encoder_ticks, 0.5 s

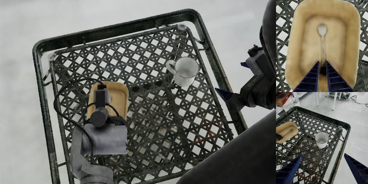R joints 48 -21 13 -143 -6 31 -89, 240 -226 220, 80 11 -60, 16 -99 3, 103. L joints -20 16 -32 -75 17 48 86, 385 87 16, 41 -25 -87, -51 -86 1, 18. Camera 80 183 958, 33 -23 -92, -57 -82 0
2596,1806,2199,423,1977,2406,1039,103,1822,2236,1683,1196,2247,2593,3032,18

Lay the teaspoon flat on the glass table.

2596,1806,2199,423,1977,2406,1039,103,1819,2233,1682,1204,2246,2588,3033,18
